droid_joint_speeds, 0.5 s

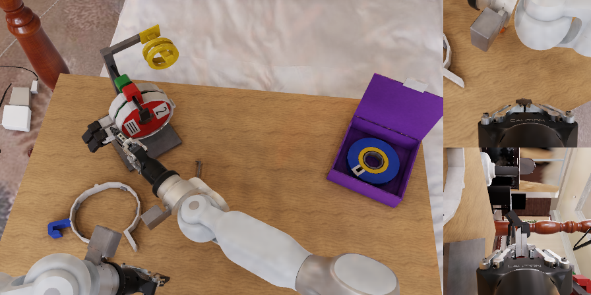R joints 0 83 -66 65 -22 -11 21, 615 286 209, 59 81 -2, 0 2 100, 20. L joints 0 -17 53 -137 -129 27 -48, 320 101 155, 28 -41 -87, -26 -90 35, 0. Camera 154 -41 1076, 47 8 -88, 16 -99 0

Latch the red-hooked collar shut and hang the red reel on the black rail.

[-0.03, 0.01, 0.02, -0.02, -0.04, 0.01, 0.00, 1.00, 0.00, 0.00, 0.00, 0.00, 0.00, 0.00, 0.00, 1.00]
